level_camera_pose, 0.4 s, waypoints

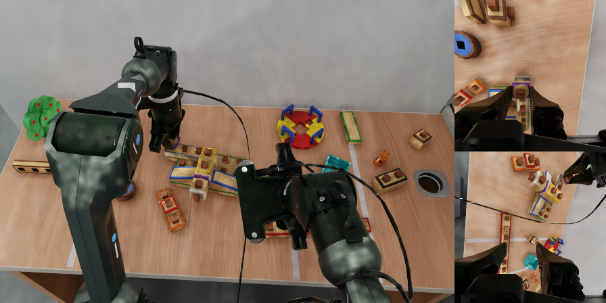R 95 569 310, -7 88 46, -14 -47 87, 52. L -127 645 498, -1 100 0, 22 1 98, 30. Camera 712, 0 81 58, 100 0 0
R524642327493588546486453587052 L468661375499600500522501598030

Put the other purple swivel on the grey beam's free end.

R524642328493588547485453587053 L468664375499600500521500598000
